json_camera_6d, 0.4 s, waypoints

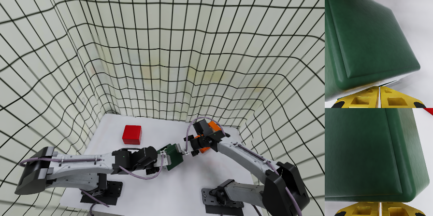R 105 229 715, -65 44 62, -31 -90 31, 0. L -6 278 666, 62 26 74, 18 87 -46, 0. Camera 793, 2 -66 -75
{"right": {"position": [0.105, 0.229, 0.715], "rotation": [-0.691, -0.006, -0.722, -0.314, -0.898, 0.308], "gripper": 0.000}, "left": {"position": [-0.006, 0.278, 0.666], "rotation": [0.766, -0.418, -0.488, 0.184, 0.871, -0.456], "gripper": 0.000}}

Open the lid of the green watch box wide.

{"right": {"position": [0.105, 0.227, 0.691], "rotation": [-0.530, 0.179, -0.829, -0.333, -0.943, 0.009], "gripper": 0.000}, "left": {"position": [0.017, 0.266, 0.646], "rotation": [0.836, -0.209, -0.508, 0.150, 0.977, -0.155], "gripper": 0.000}}
